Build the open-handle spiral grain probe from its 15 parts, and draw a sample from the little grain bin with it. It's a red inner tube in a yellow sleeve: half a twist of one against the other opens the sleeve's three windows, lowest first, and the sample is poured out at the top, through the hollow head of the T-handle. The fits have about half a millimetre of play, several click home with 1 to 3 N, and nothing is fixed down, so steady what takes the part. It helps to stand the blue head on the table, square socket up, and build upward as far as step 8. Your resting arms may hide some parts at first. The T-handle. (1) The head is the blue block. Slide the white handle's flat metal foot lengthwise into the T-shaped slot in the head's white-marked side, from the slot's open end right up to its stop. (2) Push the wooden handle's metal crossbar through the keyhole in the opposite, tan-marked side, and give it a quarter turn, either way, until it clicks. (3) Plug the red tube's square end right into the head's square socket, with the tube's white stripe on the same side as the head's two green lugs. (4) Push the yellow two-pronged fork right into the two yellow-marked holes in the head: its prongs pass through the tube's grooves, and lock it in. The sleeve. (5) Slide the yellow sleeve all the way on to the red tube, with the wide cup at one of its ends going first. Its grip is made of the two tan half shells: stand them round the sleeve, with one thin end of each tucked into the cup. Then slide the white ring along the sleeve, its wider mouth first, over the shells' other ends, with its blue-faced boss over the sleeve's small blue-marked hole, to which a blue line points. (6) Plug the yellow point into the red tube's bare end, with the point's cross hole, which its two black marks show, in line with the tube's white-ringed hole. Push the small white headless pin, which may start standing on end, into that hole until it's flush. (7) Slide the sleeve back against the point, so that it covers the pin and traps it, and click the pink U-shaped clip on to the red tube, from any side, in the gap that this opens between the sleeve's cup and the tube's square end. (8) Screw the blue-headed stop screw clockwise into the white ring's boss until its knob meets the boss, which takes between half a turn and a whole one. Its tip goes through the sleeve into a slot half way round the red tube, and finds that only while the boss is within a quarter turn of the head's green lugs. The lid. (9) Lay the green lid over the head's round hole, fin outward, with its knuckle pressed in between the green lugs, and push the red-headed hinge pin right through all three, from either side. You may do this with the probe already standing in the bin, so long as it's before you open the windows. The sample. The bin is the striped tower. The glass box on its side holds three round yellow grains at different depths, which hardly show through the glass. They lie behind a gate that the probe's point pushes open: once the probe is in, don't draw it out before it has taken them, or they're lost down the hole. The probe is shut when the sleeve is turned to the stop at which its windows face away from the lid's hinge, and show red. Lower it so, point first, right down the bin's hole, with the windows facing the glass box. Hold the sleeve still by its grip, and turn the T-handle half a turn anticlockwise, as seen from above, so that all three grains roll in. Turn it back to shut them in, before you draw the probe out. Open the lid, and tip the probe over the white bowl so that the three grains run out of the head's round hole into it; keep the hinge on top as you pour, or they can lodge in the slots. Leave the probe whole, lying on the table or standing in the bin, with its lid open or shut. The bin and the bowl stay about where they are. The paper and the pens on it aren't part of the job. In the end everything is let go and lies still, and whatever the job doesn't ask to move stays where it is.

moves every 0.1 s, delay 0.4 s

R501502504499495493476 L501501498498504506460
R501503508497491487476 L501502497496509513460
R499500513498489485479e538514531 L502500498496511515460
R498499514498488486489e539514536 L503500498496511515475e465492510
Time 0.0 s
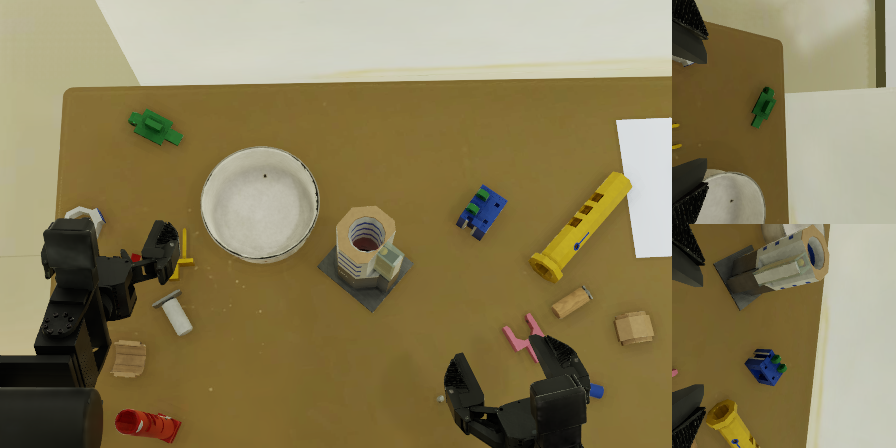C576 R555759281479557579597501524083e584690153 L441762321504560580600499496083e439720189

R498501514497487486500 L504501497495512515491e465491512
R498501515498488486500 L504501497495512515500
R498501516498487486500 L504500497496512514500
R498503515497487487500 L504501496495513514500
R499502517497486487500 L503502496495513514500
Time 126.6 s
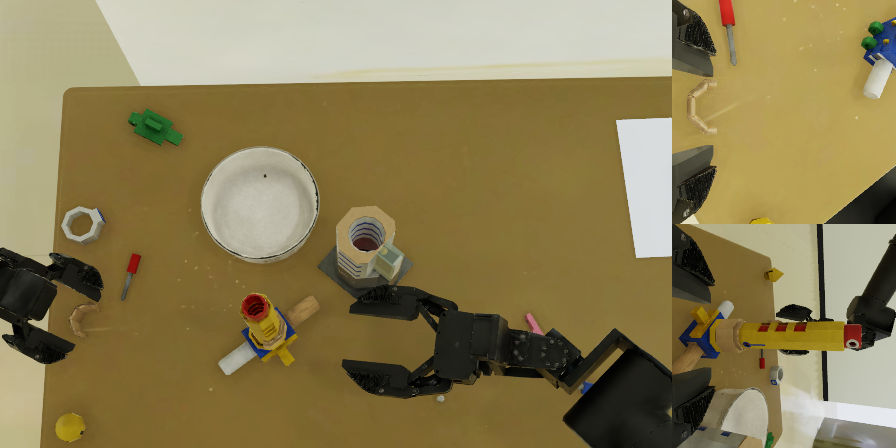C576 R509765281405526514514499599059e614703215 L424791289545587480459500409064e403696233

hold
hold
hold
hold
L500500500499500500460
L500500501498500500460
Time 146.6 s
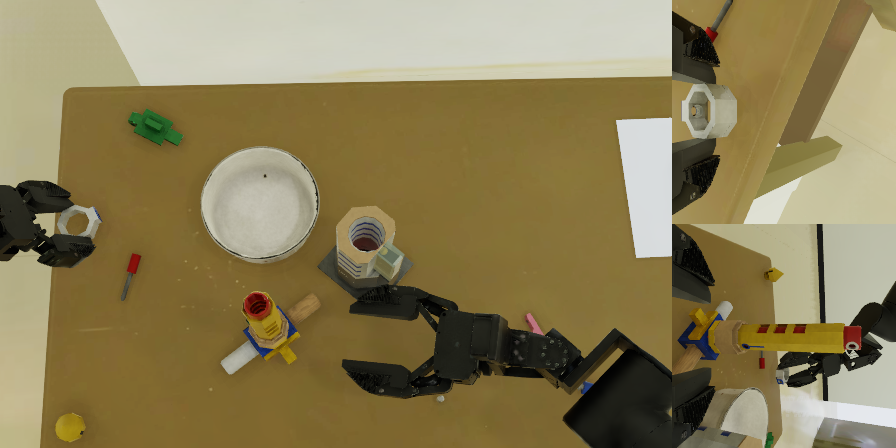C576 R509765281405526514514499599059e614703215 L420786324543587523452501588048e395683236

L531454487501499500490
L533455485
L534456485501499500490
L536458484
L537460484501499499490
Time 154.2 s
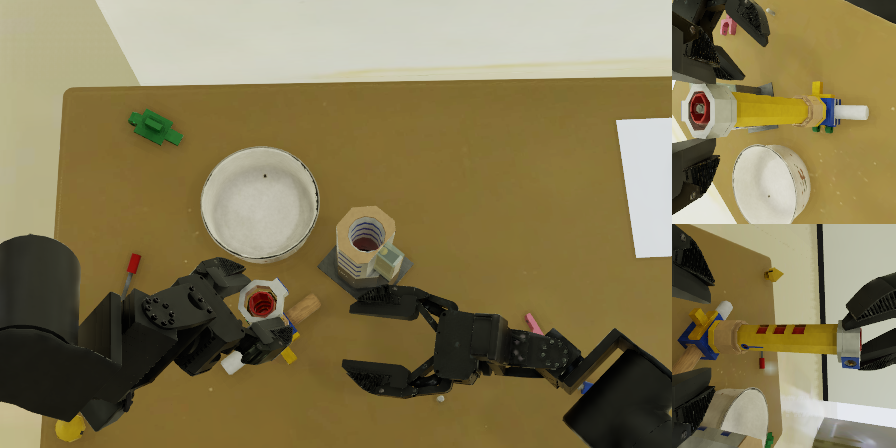C576 R509765281405526514514499599059e614703215 L489737287539587530439501579048e393674241

L498503500499495501490
L500503499499497501490
L501503497
L499503498
L499503498
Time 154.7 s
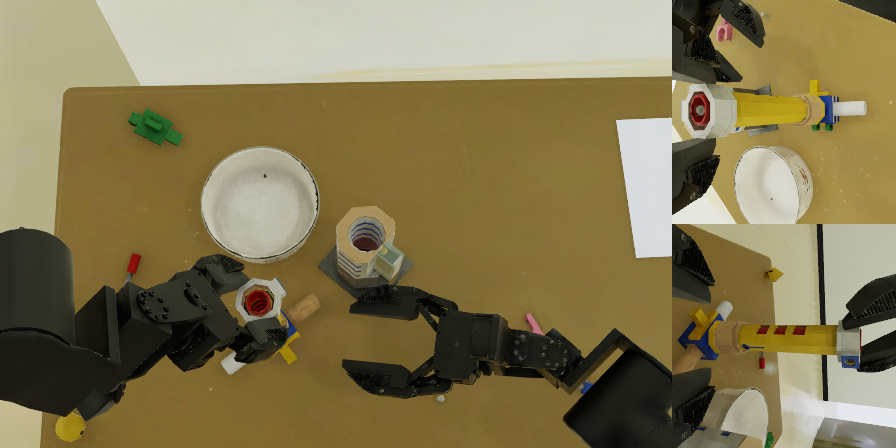C576 R509765281405526514514499599059e614703215 L488737287540587529441501581048e393673241

L499503498
L499503498
L499503498
L499503498
L499503498
L498503498
L498502498
L499501498
L499502498
L499502499
L499504499
L499506498
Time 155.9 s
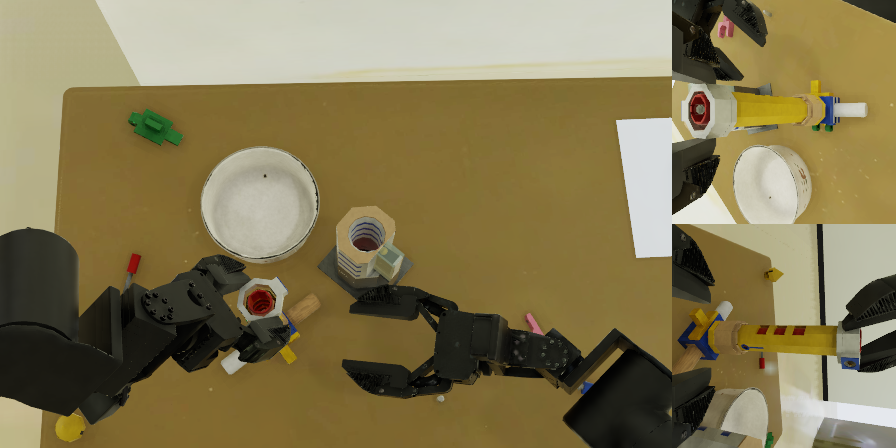C576 R509765281405526514514499599059e614703215 L488737287539587529440501580048e394674242

L499509497
L500500500500500500490
L500500500
hold
hold
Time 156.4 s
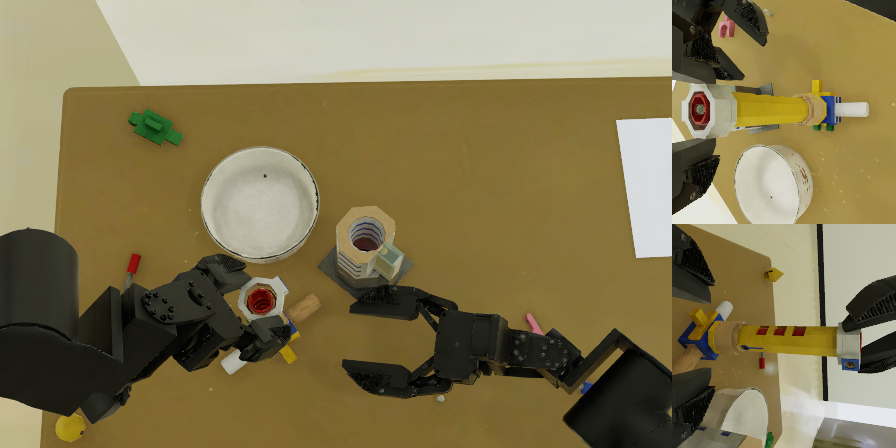C576 R509765281405526514514499599059e614703215 L489737288540587529440500580048e394674242

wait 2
L499500500
L499499500
L499498500501500500490
L500497500
L500497499502499499490
L500498499
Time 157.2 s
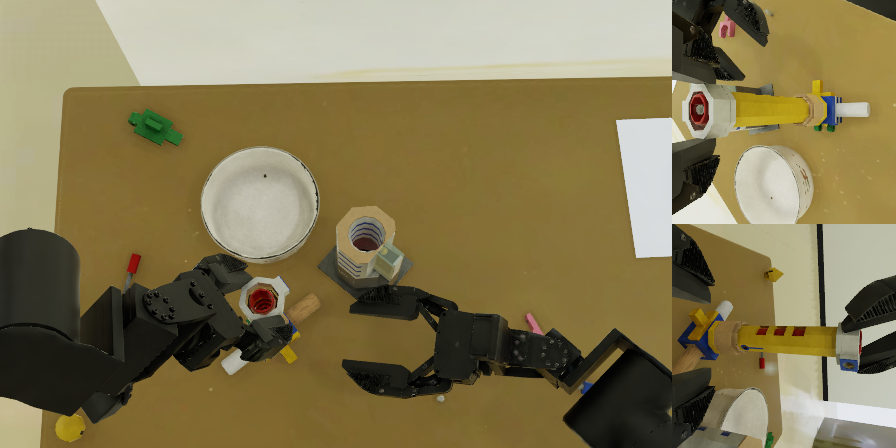C576 R509765281405526514514499599059e614703215 L489737288540587529440501580048e394674241

hold
L500498501
L500498502
L501498502
L501498501
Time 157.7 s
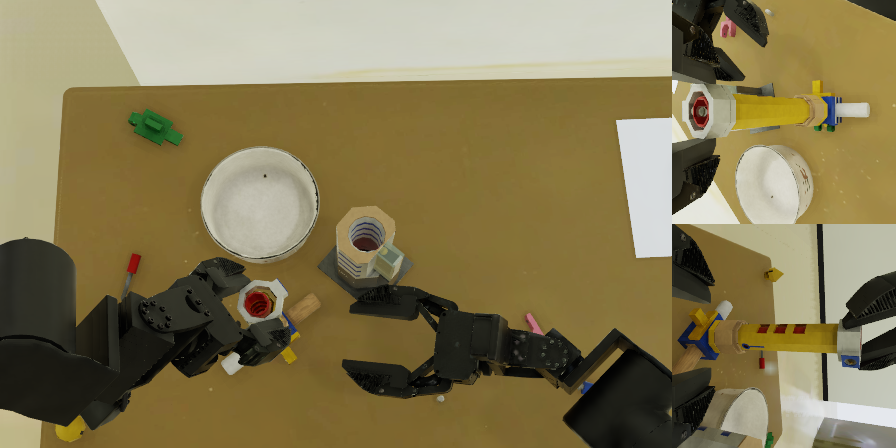C576 R509765281405526514514499599059e614703215 L489737287540586531439500579048e393674240

L501498501
L501498501
L501498501
L501498501
L500499501
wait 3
L499501499
L498502498501500499490
L498503498
L498504498
L499505499
L499506499
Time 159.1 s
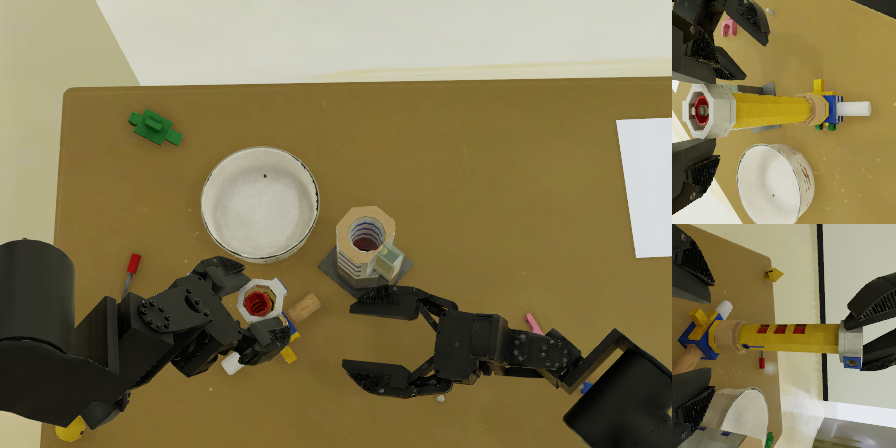C576 R509765281405526514514499599059e614703215 L488737287540586532439499579048e392674240

L498509498
L500500500500500500490
L500500500
hold
hold
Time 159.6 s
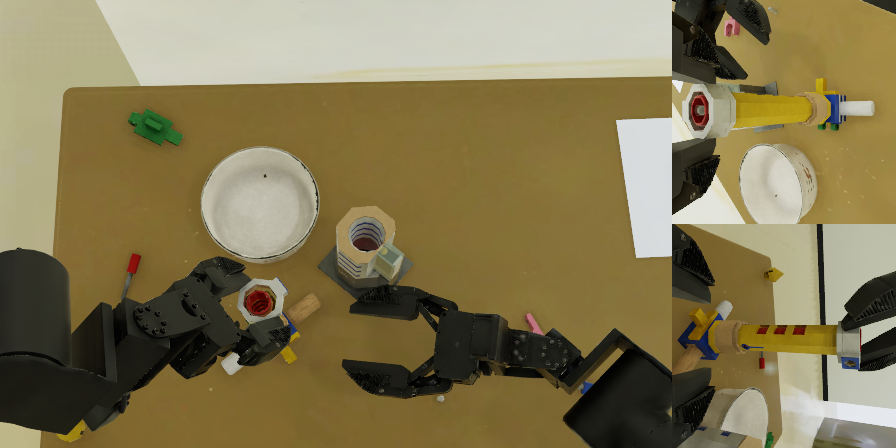C576 R509765281405526514514499599059e614703215 L489737287542585533439499579048e391674238

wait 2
L498501499500503499490
L497502499500506498490
L497502500501503499490
L499502499500499501490
L500503497500495501490
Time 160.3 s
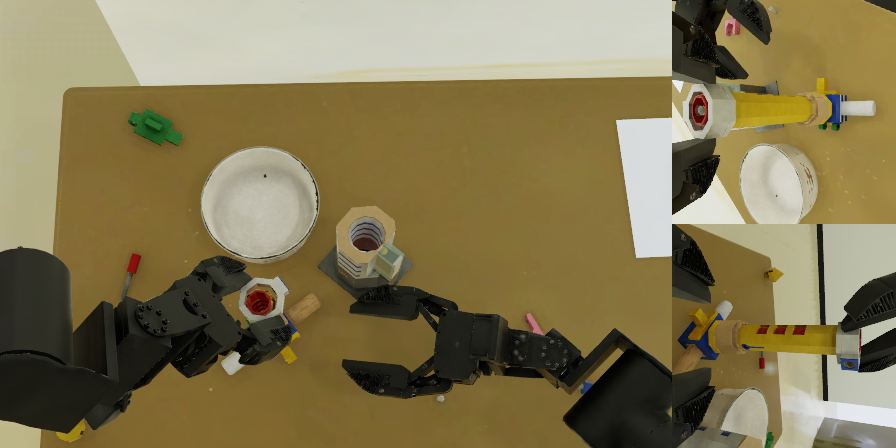C576 R509765281405526514514499599059e614703215 L489737288543584532440500580048e392674238

L501502497500493500490
L501503495499494500490
L499503495499496500490
L499502495499500500490
L498502495499503500490
